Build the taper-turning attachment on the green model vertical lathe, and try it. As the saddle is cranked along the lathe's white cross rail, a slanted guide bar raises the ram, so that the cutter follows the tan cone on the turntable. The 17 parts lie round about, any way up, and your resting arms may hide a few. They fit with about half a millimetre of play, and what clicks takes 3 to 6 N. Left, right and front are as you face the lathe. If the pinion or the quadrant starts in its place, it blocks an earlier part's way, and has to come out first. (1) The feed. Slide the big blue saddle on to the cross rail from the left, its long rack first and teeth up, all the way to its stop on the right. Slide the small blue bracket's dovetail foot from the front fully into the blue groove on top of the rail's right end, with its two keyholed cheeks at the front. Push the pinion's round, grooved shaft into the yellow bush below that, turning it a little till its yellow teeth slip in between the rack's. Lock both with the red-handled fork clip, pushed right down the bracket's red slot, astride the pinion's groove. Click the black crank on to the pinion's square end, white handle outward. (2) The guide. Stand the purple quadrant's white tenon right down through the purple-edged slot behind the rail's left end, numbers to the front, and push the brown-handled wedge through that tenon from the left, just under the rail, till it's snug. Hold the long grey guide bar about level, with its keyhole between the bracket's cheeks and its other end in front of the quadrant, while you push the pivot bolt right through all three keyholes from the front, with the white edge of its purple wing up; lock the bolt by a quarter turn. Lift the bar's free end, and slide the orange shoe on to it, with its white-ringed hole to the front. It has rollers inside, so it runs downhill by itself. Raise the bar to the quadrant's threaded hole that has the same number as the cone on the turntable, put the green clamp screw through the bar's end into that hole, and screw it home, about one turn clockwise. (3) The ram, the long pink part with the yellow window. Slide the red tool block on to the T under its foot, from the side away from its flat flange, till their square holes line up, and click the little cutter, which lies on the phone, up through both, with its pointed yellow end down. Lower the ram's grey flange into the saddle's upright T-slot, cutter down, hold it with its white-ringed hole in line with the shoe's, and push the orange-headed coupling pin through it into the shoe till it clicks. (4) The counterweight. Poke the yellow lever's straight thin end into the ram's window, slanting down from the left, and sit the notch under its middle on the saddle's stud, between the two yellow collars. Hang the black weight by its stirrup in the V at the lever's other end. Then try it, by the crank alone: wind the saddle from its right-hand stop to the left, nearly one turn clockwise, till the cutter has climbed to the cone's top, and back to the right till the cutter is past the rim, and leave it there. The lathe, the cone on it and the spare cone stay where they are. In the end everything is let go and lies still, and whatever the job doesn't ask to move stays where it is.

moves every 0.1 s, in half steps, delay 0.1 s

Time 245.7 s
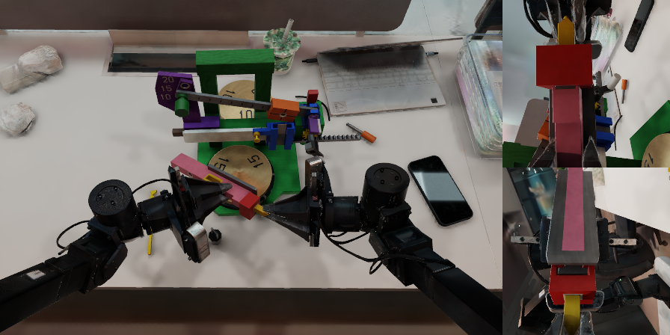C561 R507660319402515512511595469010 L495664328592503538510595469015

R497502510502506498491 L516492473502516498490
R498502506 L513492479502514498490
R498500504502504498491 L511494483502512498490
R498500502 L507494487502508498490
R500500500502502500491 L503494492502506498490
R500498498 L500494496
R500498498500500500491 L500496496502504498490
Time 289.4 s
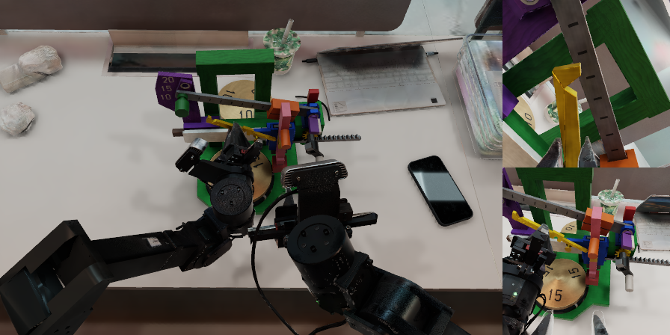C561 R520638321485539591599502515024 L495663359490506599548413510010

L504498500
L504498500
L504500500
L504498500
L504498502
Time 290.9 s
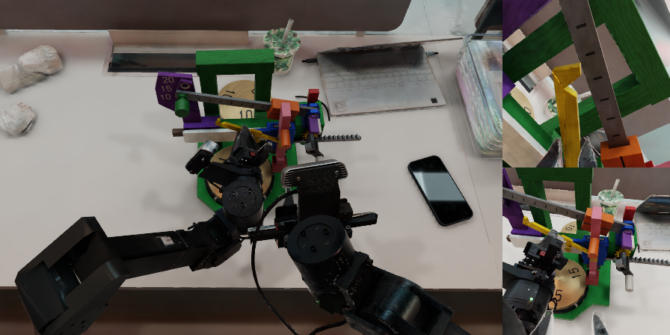C561 R520638321485539591599502515024 L500665360491506599548413510010

L514508501502498496491
L510502499
L504498500
L500494500
L500496500
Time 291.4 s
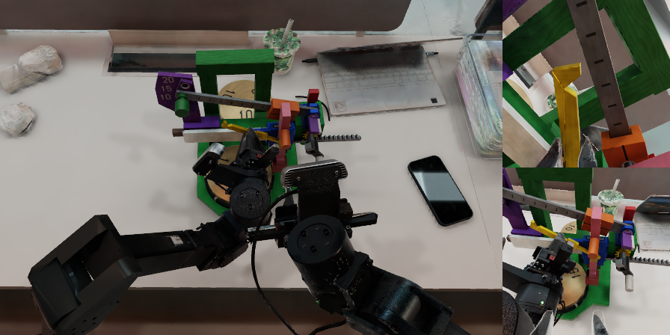C561 R520638321485539591599502515024 L502667360490506599548413510010

L500496500
L498496500
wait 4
L498502500
L496506500498498500491
L494510500498498494491
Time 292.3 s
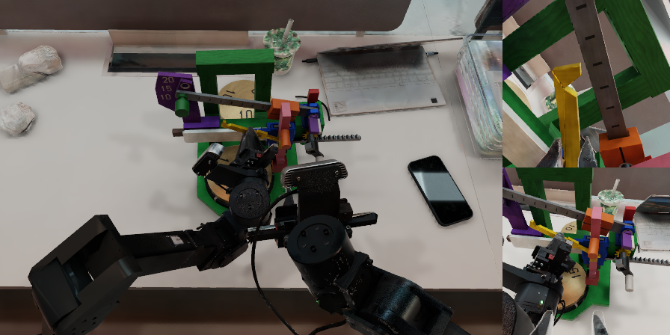C561 R520638321485539591599502515024 L502666360490505599546412510010

L492516501497500490491
L492518501499500478491
L492518501500502468491
L496512500500502474491
L498512500501502478491
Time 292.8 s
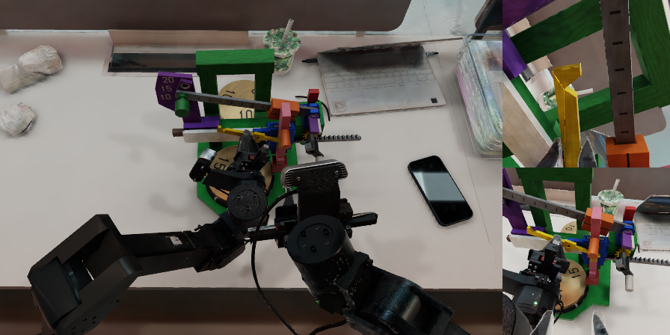C561 R520638321485539591599502515024 L500669360491507599531405510010

L496514500501500478491
L496514500501500480491
L498510500501500482491
L500506500501502490491
L500506500
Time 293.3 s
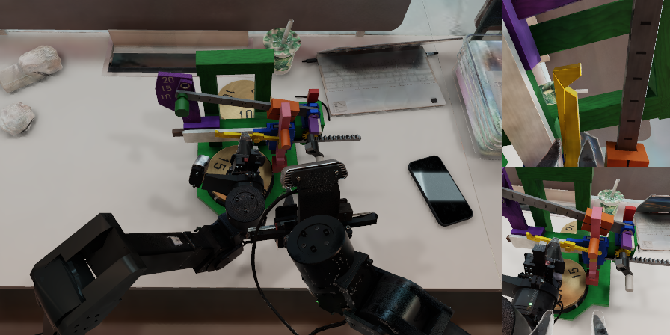C561 R520638321485539591599502515024 L500670360491508599517402509010

L500504500
L500504502
L500504502
L500504500
L500504500
hold
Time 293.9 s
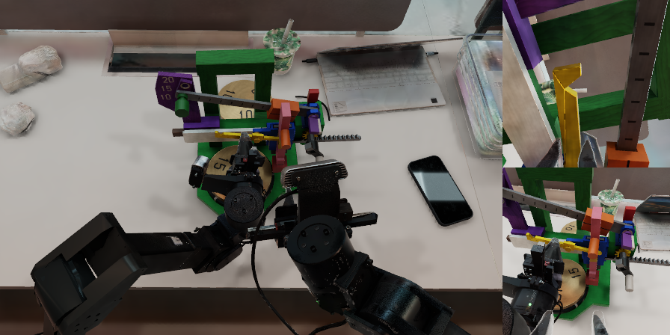C561 R520638321485539591599502515024 L500671360492507599516402509010

hold
hold
L500502500500500500514
L500502500500500500509
L500500500500500500505
hold
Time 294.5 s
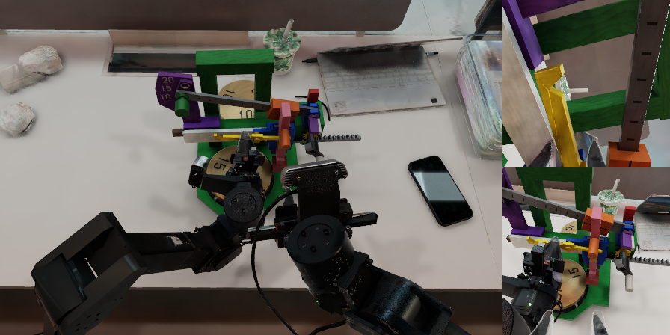C561 R520638321485539591599502515024 L500671360492507599516402509019

hold
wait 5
L496502474498496500500
L490502449498492500500
L482488419498492500500
L474476406498492500500
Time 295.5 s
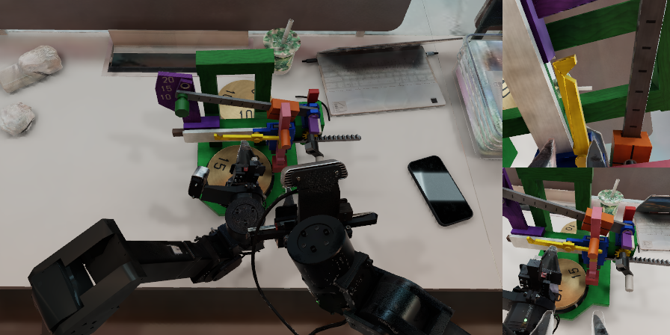C561 R520638321485539591599502515024 L499672351491509599518402511019

L461468394496498502500
L450472389494502506500
L434464414496504506500
L422456441498506506500
R477510510502494504509 L410452474
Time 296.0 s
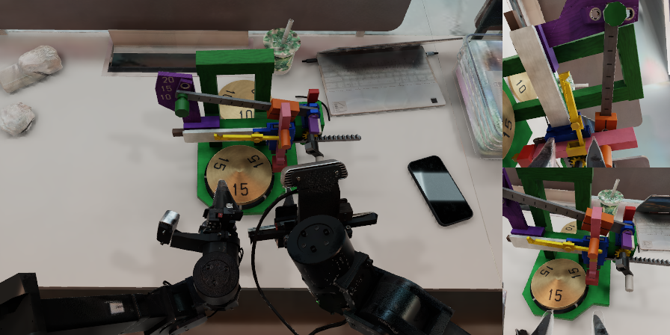C561 R520638321485539591599502515024 L486661328493510599519402511019

R451520517504486506509 L409452490498504504500
R431548521502478504514 L410460498496502506500
R425570519500474500510 L410464500496500506500
R423592517498472498505 L420474497498500504500
R421602515498470500500 L429480493
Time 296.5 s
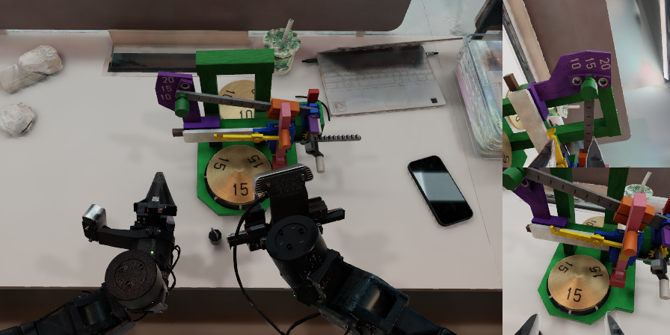C561 R506653324473540587596502529041 L463649327493509599517402510019

R428610509500468500500 L443488492500500504500
R436610502502468502500 L451492489500498504500
R448604496502468502500 L463494490500498502500
R455598489504470502500 L469494492502498502500
R469584484504474504500 L484500497
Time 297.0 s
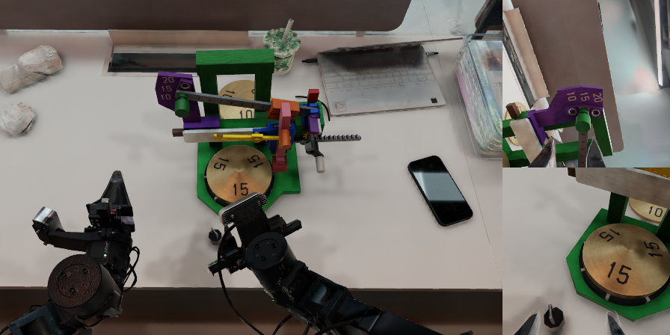C561 R494683323454544577586500551041 L451645324492507599515401508019

R477576480504476504500 L496502500
R487564479502478502500 L502504500
R493558478502480500500
R499548480500486498500
R503542482498490498500
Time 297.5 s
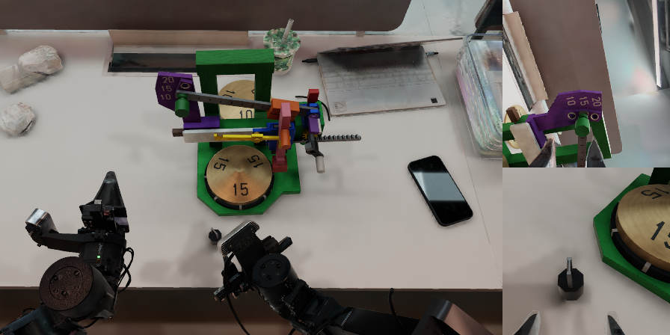C561 R492701317444545569578499563041 L450645324492507599515402508019

R499522490500494500500
R498506496
R496496500
R496498498
hold
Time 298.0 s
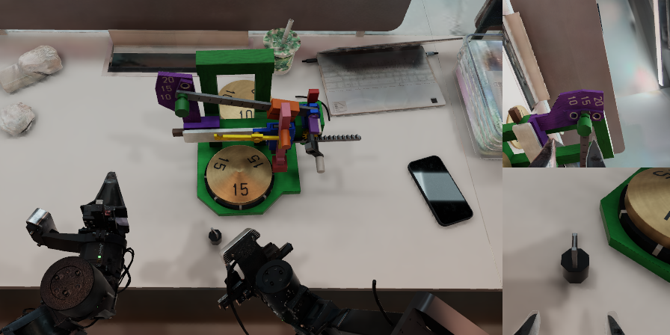C561 R493704316443546568577499564041 L450645324492507599517402509019

hold
hold
hold
hold
hold
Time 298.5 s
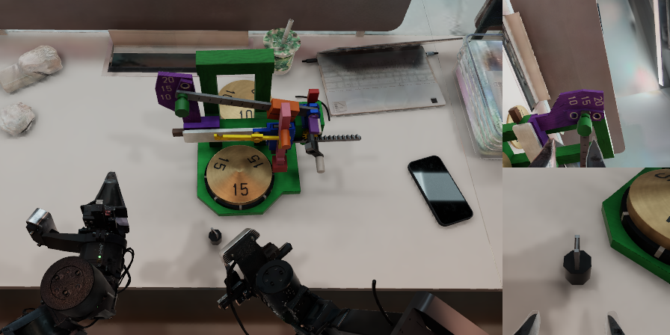C561 R492704316442545568576499565041 L450645324492507599517402509019

R487510515
R476520530502498502500
R473524538
R473522538502500500500
R476516532
R480514525
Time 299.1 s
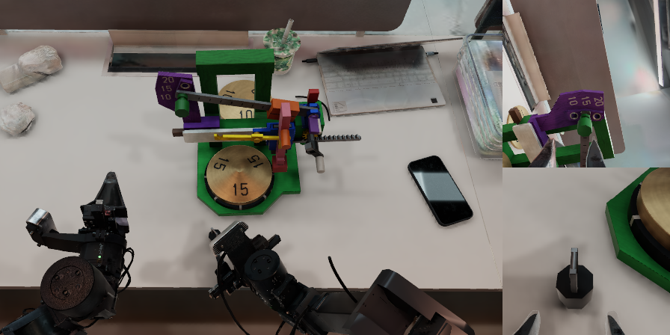C561 R486710323442545568576499565041 L450645324492507599517402509019

R485510519
R489506515
R495500510
R498498506
R498496504500502502470
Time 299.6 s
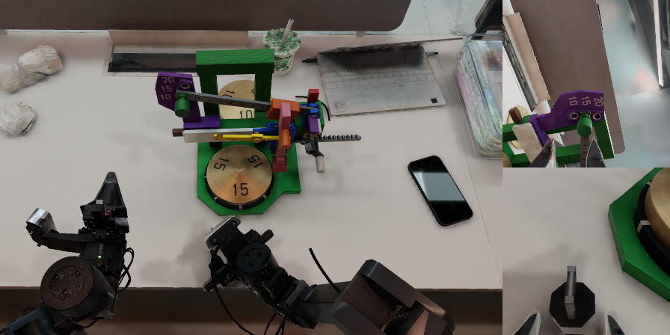C561 R484712325442546568576499565041 L450645324492507599517402509019

R498498504500502502470
R498498504500502502483
R500498504500502500487
R500498502500502500487
R500498502500502500487
hold
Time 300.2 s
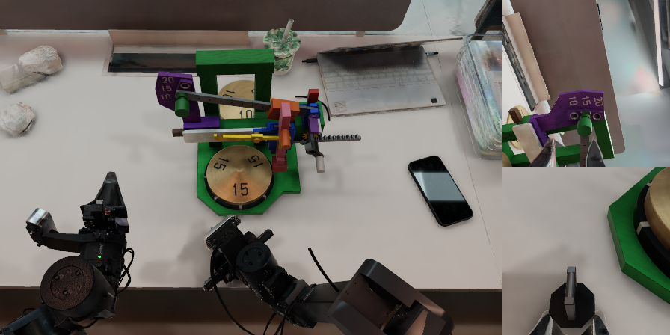C561 R484712325443546568576499565026 L450645324492507599517402509019

hold
hold
hold
R508486499501498490490
R516474497501496480490
R525474508503494462490
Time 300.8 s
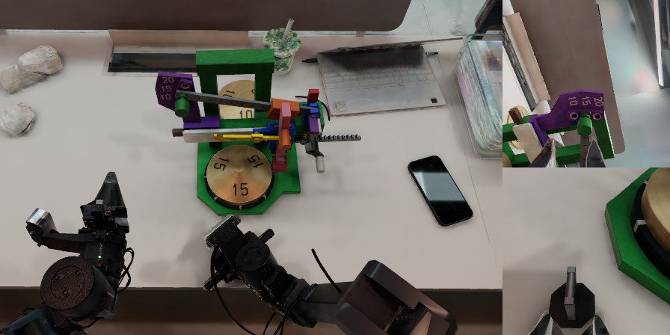C561 R486711325445550567576495565026 L450645324492507599517402509019

R529480520505494450490
R548488521504490436490
R559492516501484426490
R571484507497478420490
R578480501494476418490
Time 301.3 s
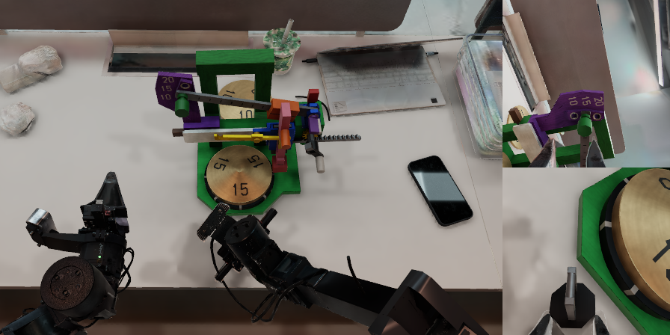C561 R494707329468570564557460572026 L450645324492507599517402509019

R586482492490472418490
R589484488487470421490
R591488482481466421490
R591490480479466423490
R591500478475464426490
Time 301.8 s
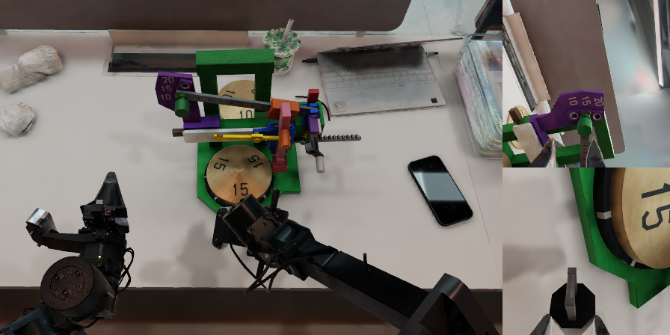C561 R512703327501585552508448585026 L450645324492507599517402509019

R591510478471462426490
R585512480467462430490
R577510483467462434490
R565508486470466444490
R559508486471470450490
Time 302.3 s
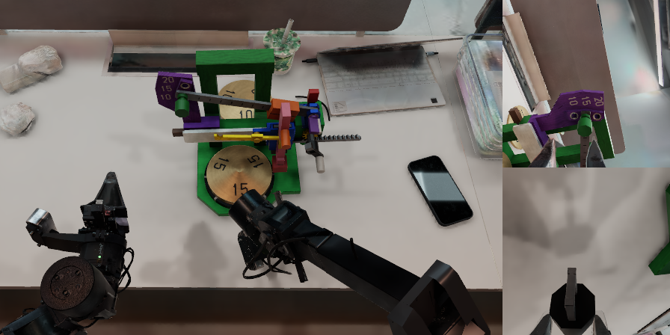C561 R530707323531587537463475590026 L450645324492507599517402509019

R546508493477476461490
R536510496482482469490
R526520496487488479490
R522530493489494485490
R519528491491496489490
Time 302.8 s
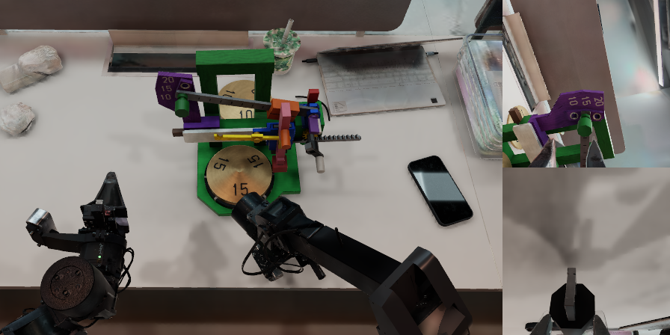C561 R535711323542585532450493586026 L450645324492507599517402509019

R517522491493498490490
R514510493495498492490
R512504495497498492490
R512502493497498492490
R512502493495500492490
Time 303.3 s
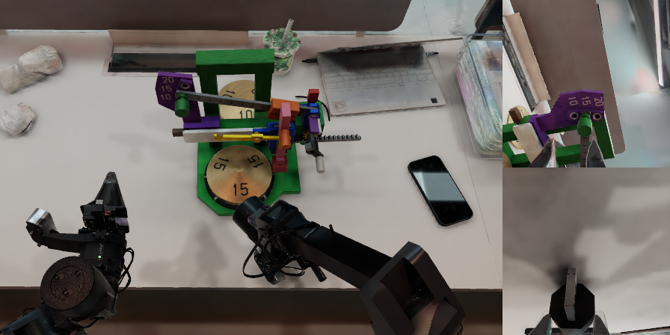C561 R536714322543585531449494586026 L450645324492507599517402509019

R512502493496500494490
R511502491496498494490
R509502491496500494490
R506502494
R504502496
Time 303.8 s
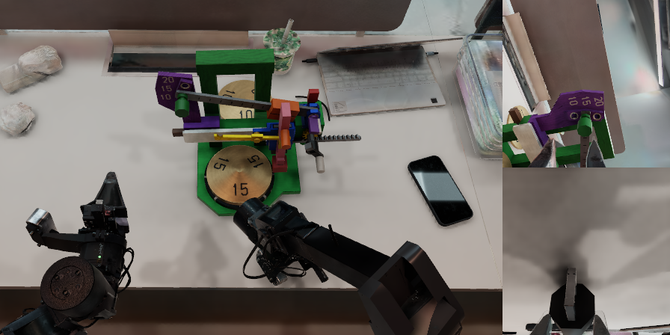C561 R538714322546583530448497586026 L450645324492507599517402509019

hold
R500502498498500502516
R500502498498500502516
R500500500500500500511
hold
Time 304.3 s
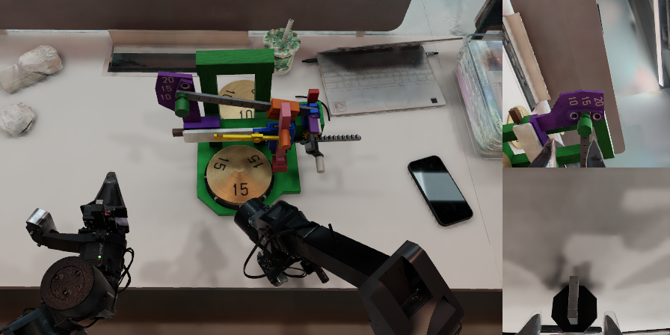C561 R538714321546584529449498586040 L450645324492507599517402509019

hold
hold
hold
hold
hold
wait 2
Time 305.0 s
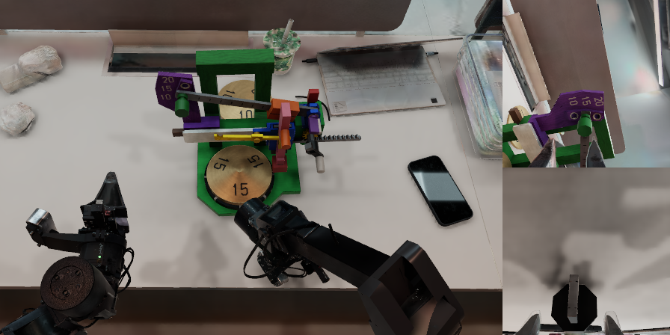C561 R538714321546584530449498586040 L450645324492507599517402509019

R483484485492498503500
R466468468486494505500
R470464472478496524500
R483464485473502538500
R498468504479504540500
R502476504482500533500
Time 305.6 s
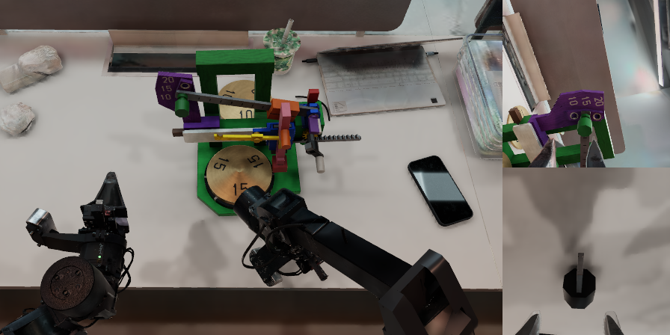C561 R533706319530594517449500586040 L450645324492507599517402509019

R502482502488498525500
R502482504493500520500
R500488504497500512500
R496494500499498508500
R494498498
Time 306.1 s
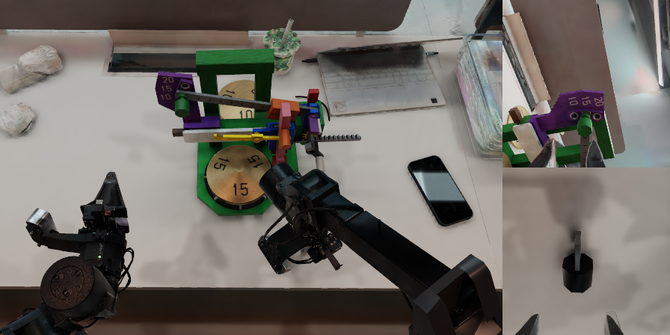C561 R534703319519597512450499586040 L450645324492507599517402509019

R494498498
R496498498
R496498498
hold
hold
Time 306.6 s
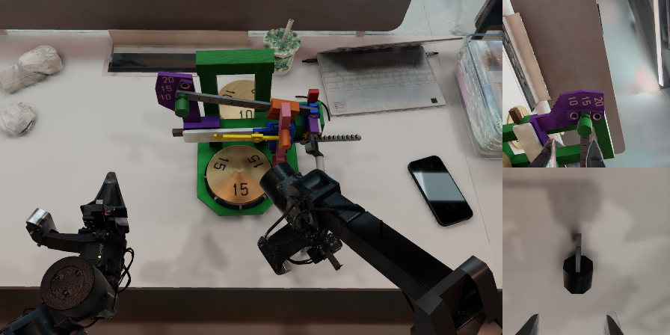C561 R534702319517598512449499586040 L450645324492507599517402509019

hold
hold
R501520510504502502500
R501540520506502504500
R507550520
R511554511
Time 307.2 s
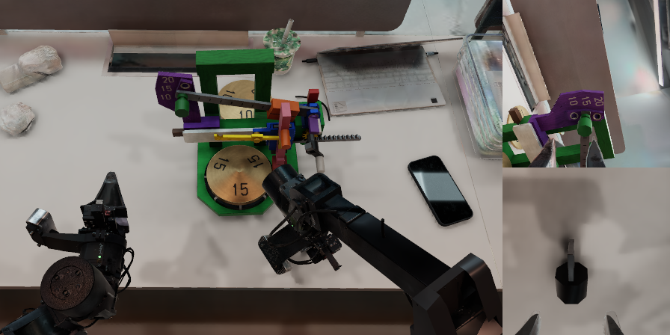C561 R535708321515598514450495586040 L450645324492507599517402509019

R512546505498500498500
R508538503
R508530501
R506526500498502498500
R504516500
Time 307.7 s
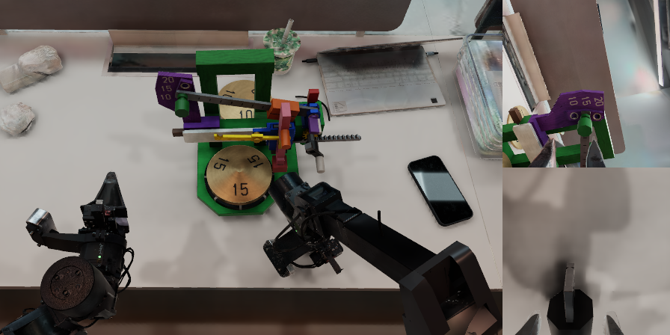C561 R537716321516598513450496587040 L450645324492507599517402509019

R502508500
R502504500500500498472
R502504500498500498472
R502506500500500498484
R502504500500500498487
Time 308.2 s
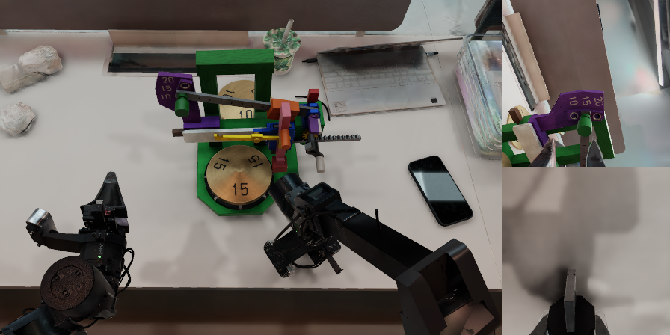C561 R537716321516598513450497587026 L450645324492507599517402509019

R502504500500500500487
R502504500500500500487
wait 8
R499478512508508499490
R496452524518516501490
R476448526537528508490
R459454521549538513490
R443462514556546524490
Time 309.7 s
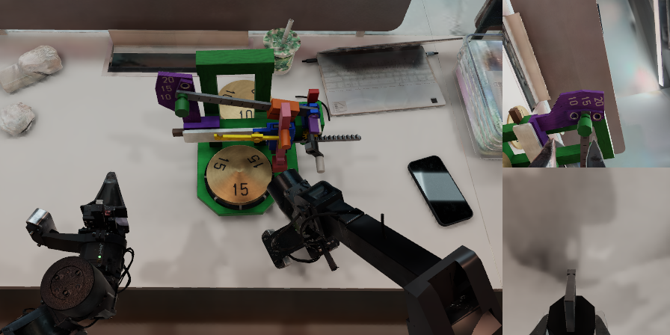C561 R535711325517596524461484591026 L450645324492507599517402509019

R441464512558552532490
R441460510561552540490
R440456508559552546490
R440452504556550552490
R442450504554550558490
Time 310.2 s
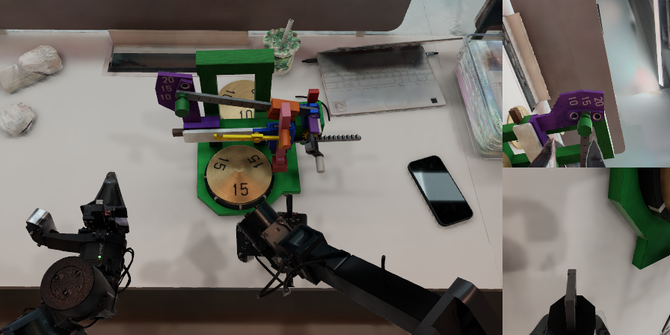C561 R520704325509580560508440579026 L450645324492507599517402509019

R442446506550548565490
R441442510547544569490
R435436518543542573490
R434434525541540575490
R428430535537538578490
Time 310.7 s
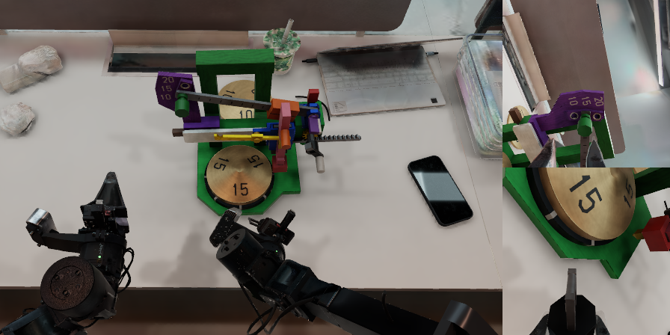C561 R506694327498558581561437547026 L450645324492507599517402509019

R423430545533536578490
R416428568531532576490
R415426584531530574490
R424432593531528568490
R436434597528526562490
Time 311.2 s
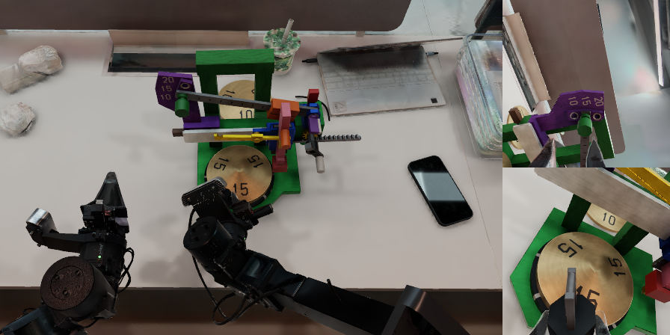C561 R487682342492537592594472519026 L450645324492507599517402509019

R452440591526522556490
R459446581523518551490
R472452566521514543490
R480458554518512535490
R500468534512508523490
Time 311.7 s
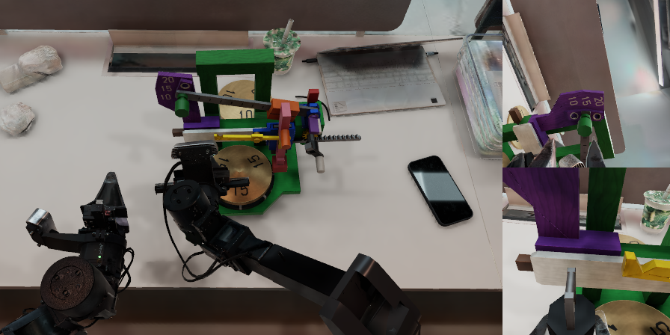C561 R479677360495523597600501505026 L450645324492507599517402509019

R519474517509506513490
R515476507507504510490
R504470504507502510490
R498464502509500509490
R496464502509500509490
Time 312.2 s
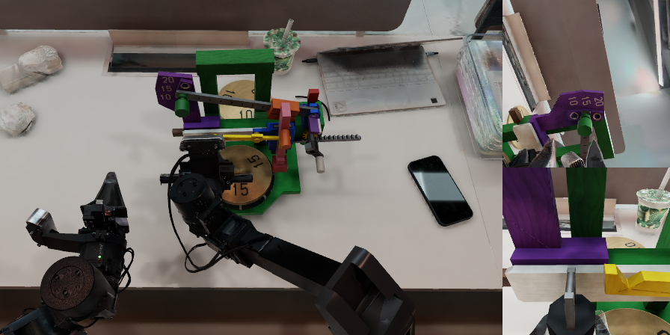C561 R482678362497522597600503502026 L450645324492507599517402509019

R496464500507500510490
R496464500507500510490
R498470502507500508490
R498482502504500506490
R498492500
